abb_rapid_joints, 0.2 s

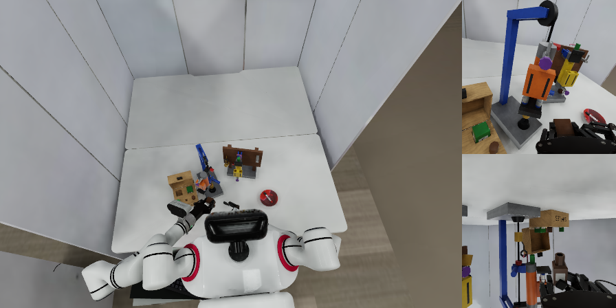R joints 1 111 -152 -59 -172 51 7, 264 44 150, 53 85 0, -85 53 0, 50. L joints 5 -76 147 121 37 -18 -88, 297 109 178, 67 -54 -50, -49 -84 25, 30. Camera -112 20 1326, 49 -3 -87, -10 -100 -2
T_ROB_R: MoveAbsJ [1.4,110.6,-151.6,-58.5,-171.6,51.1,6.9], vmax, fine, tool0;
T_ROB_R: g_MoveTo 50.0;
T_ROB_L: MoveAbsJ [5.5,-76.3,147.2,120.6,36.7,-17.5,-88.4], vmax, fine, tool0;
T_ROB_L: g_MoveTo 29.8;

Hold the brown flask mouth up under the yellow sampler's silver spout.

T_ROB_R: MoveAbsJ [2.1,111.3,-151.3,-58.3,-171.4,50.0,6.9], vmax, fine, tool0;
T_ROB_L: MoveAbsJ [3.1,-75.5,147.5,119.9,33.6,-16.2,-87.3], vmax, fine, tool0;
T_ROB_L: g_MoveTo 19.4;
